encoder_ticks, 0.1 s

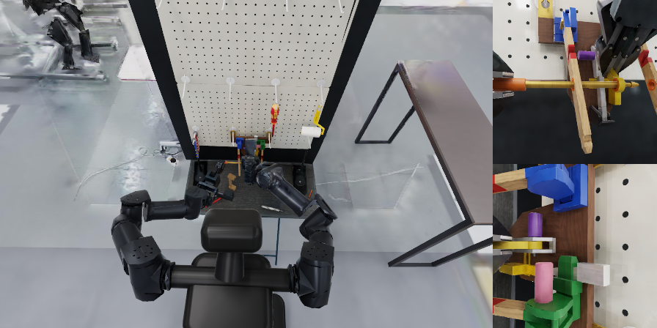R joints -46 -18 51 -87 -78 36 -62, 617 -48 286, 80 0 -60, 0 -100 0, 8. L joints -58 38 -101 -96 -7 42 36, 589 95 258, 94 -35 0, 0 1 -100, 14. Camera -149 -43 1369, 55 1 -83, 3 -100 1
1521,1840,2626,1058,1160,2456,1339,8,1384,2484,897,958,1972,2527,2455,14

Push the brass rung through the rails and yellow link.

1521,1840,2626,1058,1160,2456,1339,0,1384,2474,898,962,1974,2533,2453,0
